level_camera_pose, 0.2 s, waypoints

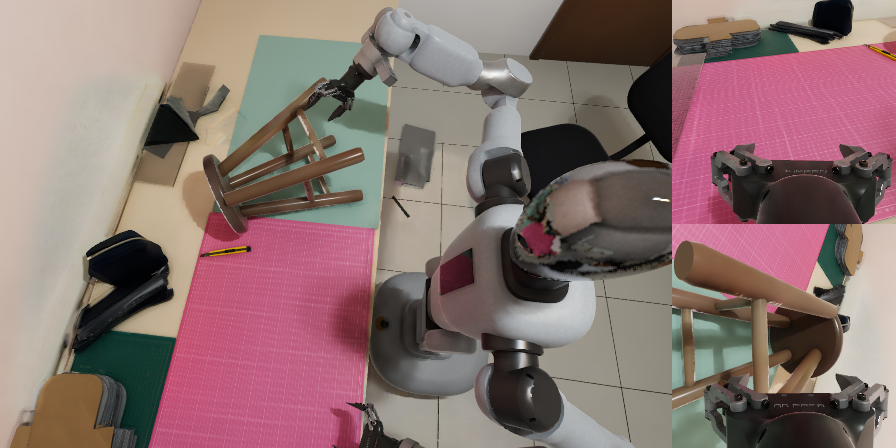R -54 807 659, -68 66 -30, -61 -75 -27, 102. L 9 1039 -136, -77 57 29, 35 0 94, 102. Camera 1176, 0 93 38, 100 0 0
R486702415432566470439425473102 L502760216423557529535500594102

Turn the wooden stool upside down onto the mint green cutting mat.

R490704417430564469441423474102
